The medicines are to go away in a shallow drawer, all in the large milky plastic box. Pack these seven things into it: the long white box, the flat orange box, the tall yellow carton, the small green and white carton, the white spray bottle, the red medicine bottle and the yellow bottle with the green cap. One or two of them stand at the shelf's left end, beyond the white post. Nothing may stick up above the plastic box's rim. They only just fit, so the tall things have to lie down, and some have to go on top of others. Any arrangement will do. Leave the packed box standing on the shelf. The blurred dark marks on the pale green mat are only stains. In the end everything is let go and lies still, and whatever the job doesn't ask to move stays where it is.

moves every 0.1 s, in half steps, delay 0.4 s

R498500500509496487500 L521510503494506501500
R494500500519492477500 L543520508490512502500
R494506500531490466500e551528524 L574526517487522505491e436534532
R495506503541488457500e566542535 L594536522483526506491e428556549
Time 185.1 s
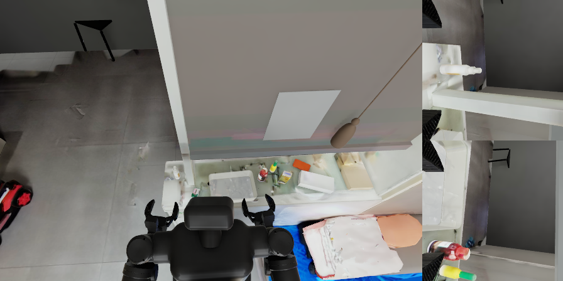C558 R554794352483527595598497519106e570742214 L442793347512526596599498488105e427742208

R500514506545486456495 L598546529483526506474
R517514512550490459495 L591554535483520504478
R561518528547500482491e553584580 L576560541484510510478
R595520542543508508492e559592605 L564568542485504516488
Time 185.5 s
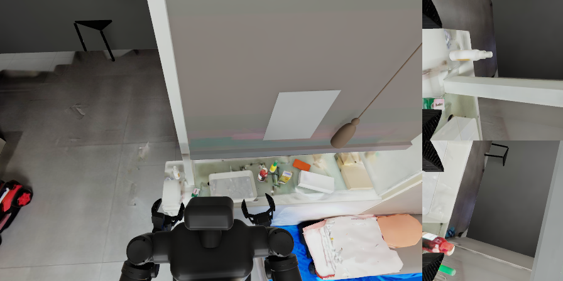C558 R553793352481509598592468521106e576748218 L455801348523538590597499475100e421750214

R605524548527512534489 L551552533490500511494
R611526549512518557492 L537532526494500508500
R604530546504522559491 L517516512495500505500
R600534545500526558494 L506502507
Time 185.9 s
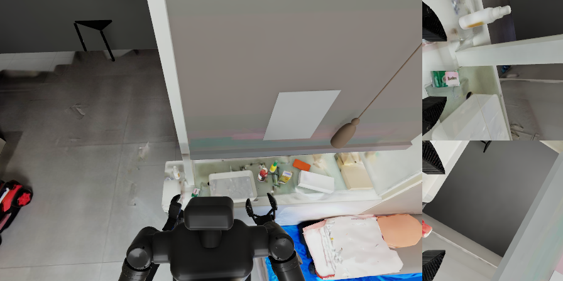C558 R563794356481477595587451506098e584762231 L470815355526552581594504467074e419766226

R585538545493538545500
R570544542485546532500 Le485500506
R540530529486540518500 Le483500506
R519516518488528503500
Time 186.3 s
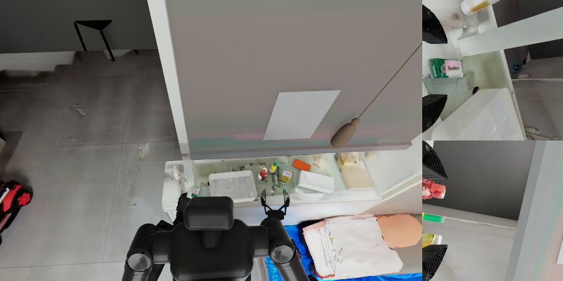C558 R589800366511470595599493486087e587773245 L475820358524556579594506467072e423774234

R508506508494514500500
R503498503e507500504
Re511498503
R497498503
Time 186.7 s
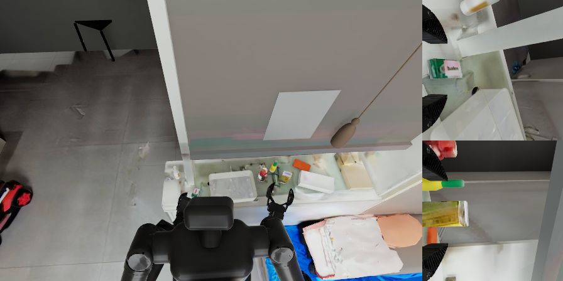C558 R599808372541484590591502458086e582777248 L475820358524556579594506467072e422775234

hold
hold
hold
hold
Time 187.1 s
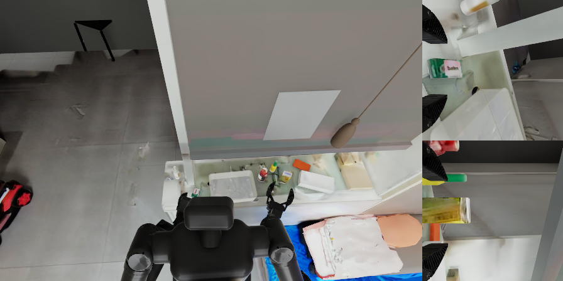C558 R599808372542484589590502457086e581777248 L475820358524556579594506467072e421775235

R509504520504492499492
R516508541506484499492
R522510548503488497487
R519510545501494498491
R513510534500498500491
R511506526500498500494
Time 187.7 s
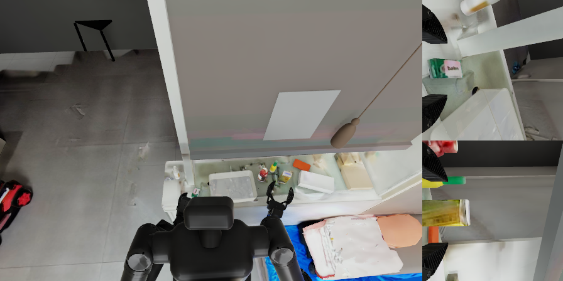C558 R601809376537482591593503463081e583778251 L475820358524556579594506467072e421775235

R506506517500498498460
R505504511500500498462
R501504506500500500472
R500502502500500500487
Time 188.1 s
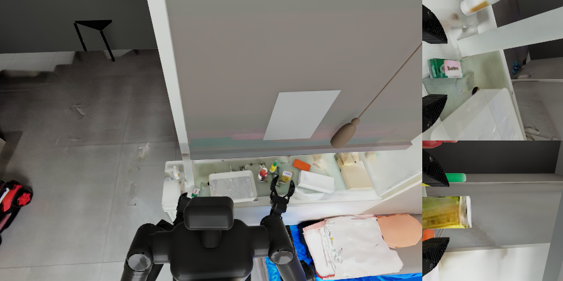C558 R603810383534481592594503466070e585781258 L475820358524556579594506467072e421775235

R502502500500500500488
R501502498498500500488
R501502498
R501502498
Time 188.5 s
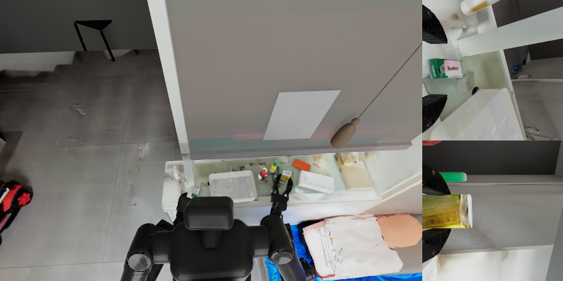C558 R604810385534481592594503466045e585781260 L475820358524556579594506467072e421775235

R502502500
hold
hold
hold
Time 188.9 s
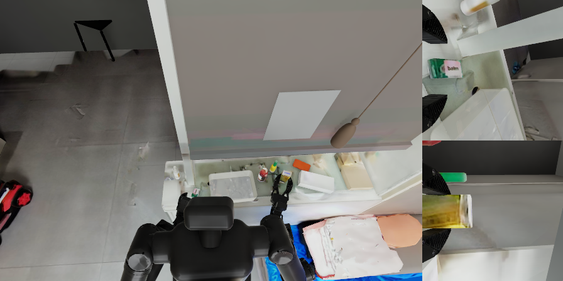C558 R604810385534481592594503466045e587780259 L475820358524556579594506467072e421775235

hold
R496476501499500496490
R492448502498498492490
R462422514493488471490
R438416524486482450490
R429426528484478444490
R427440529482476443490
R423452529480476443490
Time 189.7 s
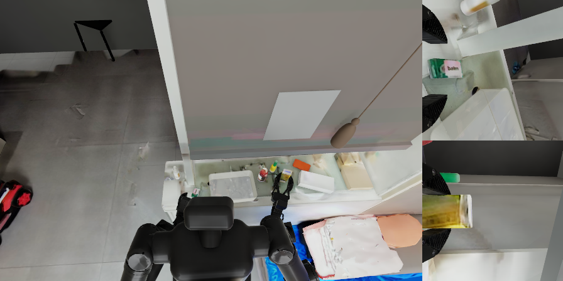C558 R601803386529482594595491469045e592776256 L475820358524556579594506467072e421775235

R418454528482474443490e552454512
R410460528480472445490e549458523
R408464529478470446490
R392470529477464450490
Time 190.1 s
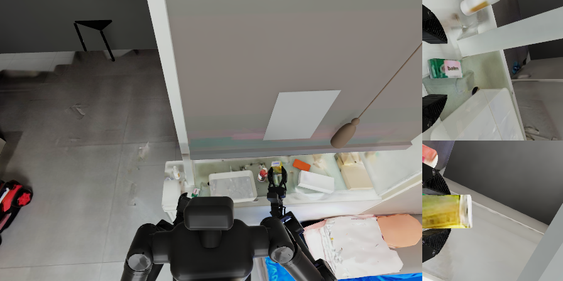C558 R586792392507490599585448488045e604765255 L475820358524556579594506467072e421775235

R380478530476462454490
R376492514468460463490
R379506501460462471490
R403516481454468474490e512490598
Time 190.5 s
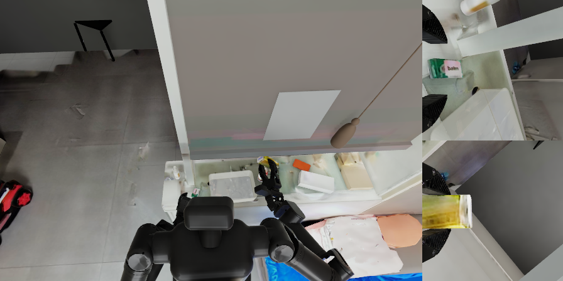C558 R565789399482514597552418522045e616756266 L475820358524556579594506467072e421775235

R422520468451472477490
R443520461452478479490
R457518459453482477490
R464520455453482477490
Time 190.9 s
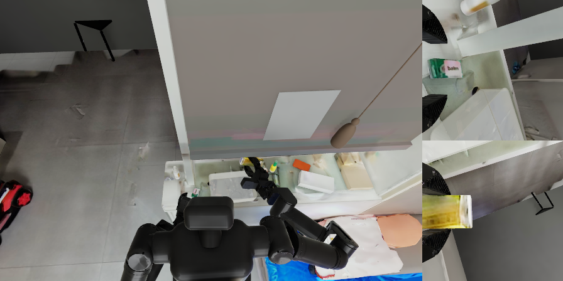C558 R546794397467548582527422556045e621752283 L475820358524556579594506467072e421775235

R466522455453484477490
R476528454453486475490
R477530450450486473490
R487520464464490478490
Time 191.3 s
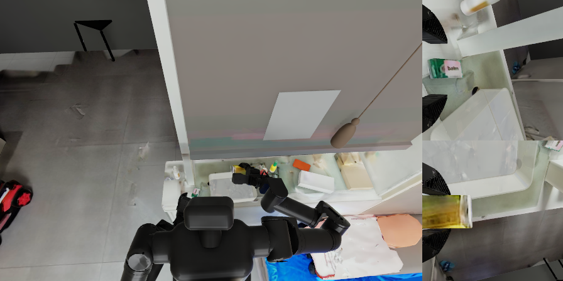C558 R537804383470584546503453588045e617751306 L475820358524556579594506467072e421775235

R491512480478492485490
R496506493490496492490
R497500503
R499496504
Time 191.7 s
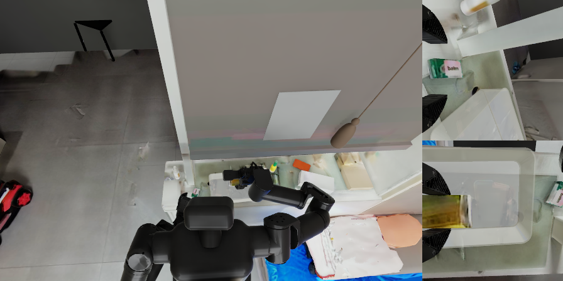C558 R534810373483598514490485598045e611750322 L475820358524556579594506467072e421775235

R499496502
R499496502
R499496502
hold
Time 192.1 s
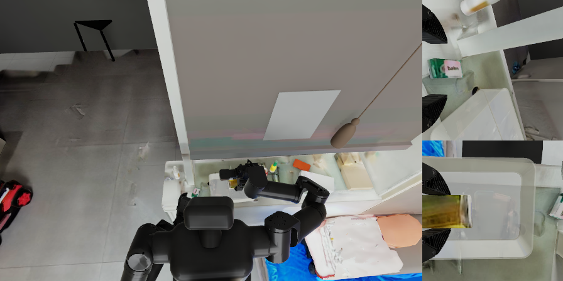C558 R533811372485598511489488599045e608749326 L475820358524556579594506467072e421775235

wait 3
R503524495 L505512521496502501492
R506546492498502499490 L512526540492504502492
R513564484495504497490 L513526550496502501488
R510566483 L514526548498502500491
R508558482 L513524534498502500491
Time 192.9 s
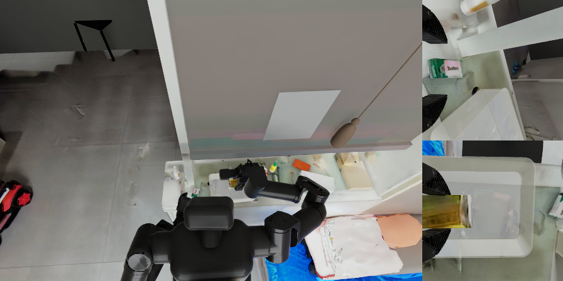C558 R533813372485598512489486598045e608750325 L476822360525558578594506466068e422777238

R509546485 L509516527500500500495e496514532
R506532492 L506510515500500500461e491506521
R506526492 L502506510500500500463
R505518495 L503502503500500500473
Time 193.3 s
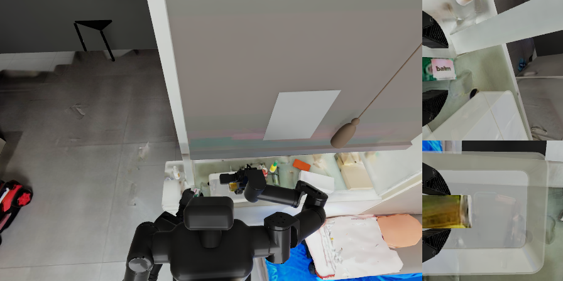C558 R534823370486598511489487599045e608753322 L478827368525560576593506464058e424782246

R505516495 L502502501500500500486
R503510497 L502502500500500500486
R504506499 L500502500500500500486e490498502
R502504500 Le490498502
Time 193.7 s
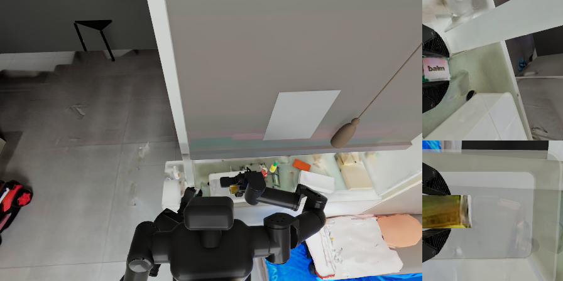C558 R535828369486598511489488599045e608755320 L478828370525560576593506465033e424784250

hold
hold
R504502499
R504502499
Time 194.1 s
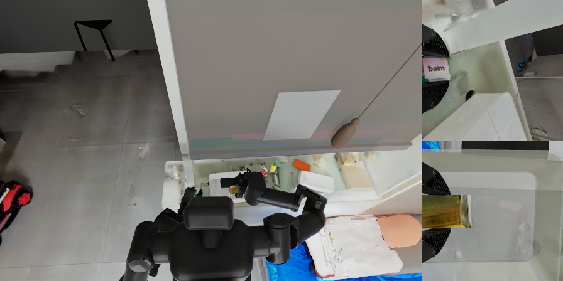C558 R535829369486598511490488599045e608756319 L478828370525559576593506465033e423784250

Re499508494
Re499508494
hold
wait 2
R500502498500500500514
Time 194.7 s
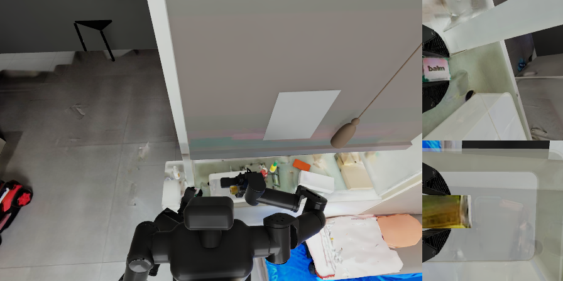C558 R536829369486598511490488599045e608756319 L478828370525559576593506465033e423784250

R500502498500500500506
hold
hold
hold
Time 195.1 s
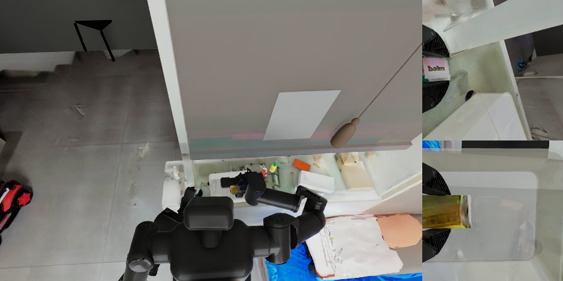C558 R536829369486598511490488599047e608756319 L478828370525559576593506465033e423784250

hold
R498480500
R498462500
R500456516
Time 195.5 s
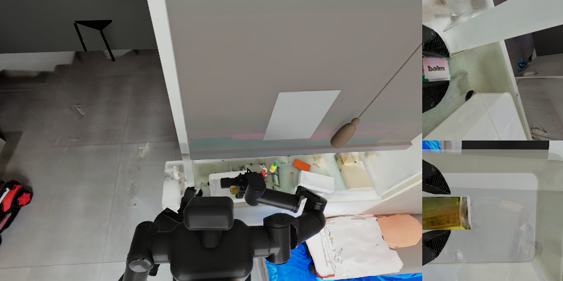C558 R536829369486598511490488599051e608756319 L478828370525559577593506465033e423784250

R505462530504498501500
R510476547509500504460
R513490559511500503460
R516500558509500504460
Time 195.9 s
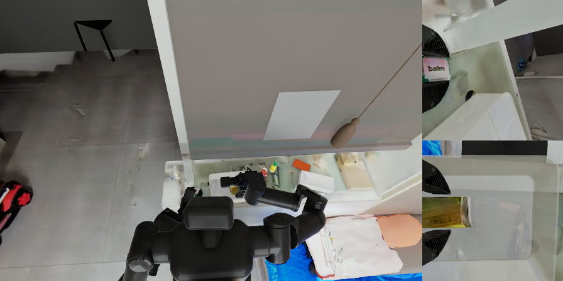C558 R535823370486598510490488599051e609755320 L478828370525559577593506465033e423784250

R514504558507502504477
R513526534504502501491
R504548509
R502546477
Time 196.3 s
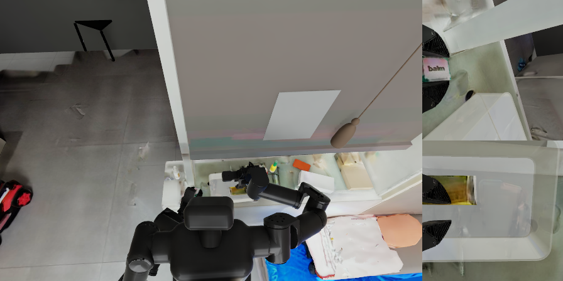C558 R536821379483597516489482598010e609754320 L478828370525559577593506465033e423784250

R506530459
R506512451
R506504449
R504502458
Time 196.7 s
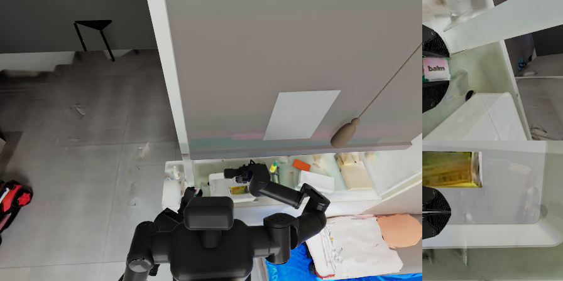C558 R538828382482597518490480597000e610755317 L478828370525559576593506465033e423784250

R502502468
R502500483
R502500493
Re498506492
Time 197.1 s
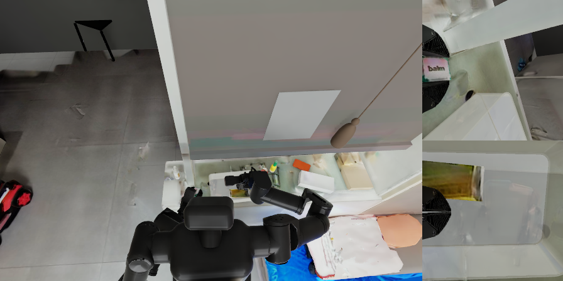C558 R539829374482597518490480597000e612755314 L478828370525559576593506465033e423784250

Re499508494
hold
hold
hold
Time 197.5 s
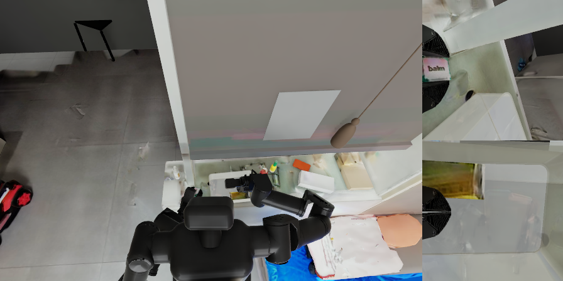C558 R540829372483597518489480597000e613755312 L478828370525559576593506465033e423784250

hold
hold
R499484504
R499468511
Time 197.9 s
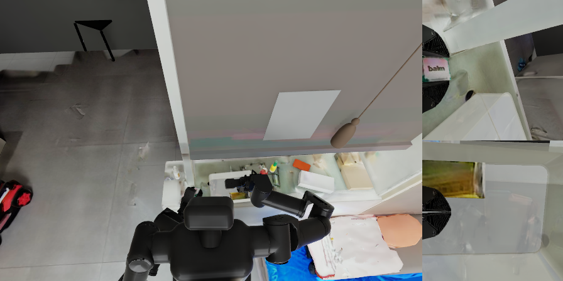C558 R539829372482597518489480597000e613756312 L479828370525559576593506465033e423784250

R492434525
R489410532
R487402540505502511514
R485404541507504521506
R497434538510508531512 Le487498505
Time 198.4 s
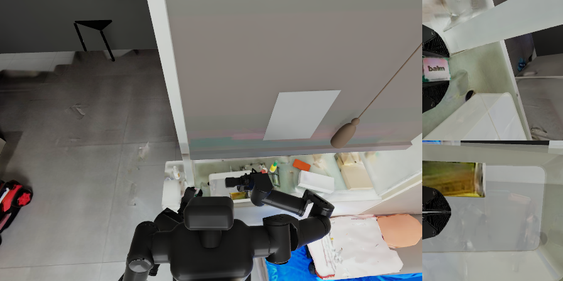C558 R539824373483597516490482598000e613754314 L479828370525559576593506465033e423784250

R501464529508508541508 Le485498506
R515480521505510546522 L503472495500504500490
R523482525508514548518 L506444490500506500490
R534482522507516552532 L526408498500532498490
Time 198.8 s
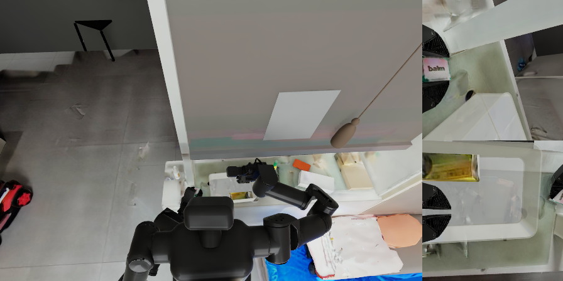C558 R536805380465591521496476597009e616751310 L479828370525559576593506465033e422784251

R544480518504518559524 L545392505498556499490
R579474511502526557535e490530387 L547396521502562501490
R605470499501532555525e473544383 L558412525502564500490
R626494491501538553533 L578442516500566500490
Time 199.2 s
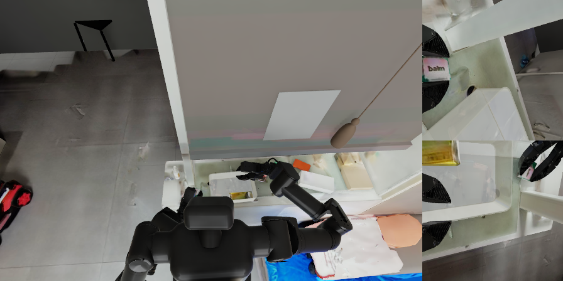C558 R537800384438574528511473596033e620752294 L482822366535563569588503453033e417783258

R635520489500540551522 L594464512500566500490
R632542486500540549514 L605490499497566503490
R624550486501540547505 L601506493496564507490
R592546489500530535500 L573504496498548509490
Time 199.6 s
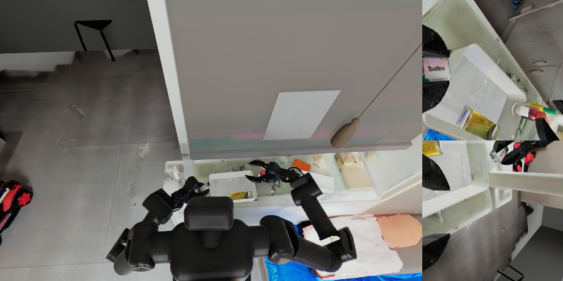C558 R554793385420542544539480590070e616758274 L495808366563565542556500417033e407781284

R565534494502522524500 L546494503501534506490
R532510502503510512500 L523492502502518501490
R509504502 L509492504504506499490
R499494504 L508490500
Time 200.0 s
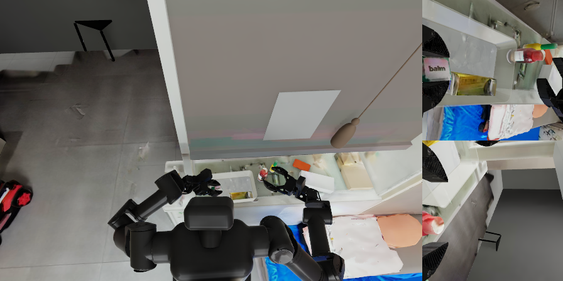C558 R578802382425516564564498577084e606768262 L514809364571569509516495401033e405773309

R500496502 L505490503
R500496502 L505490503
R500496502 L506492500
L506492500
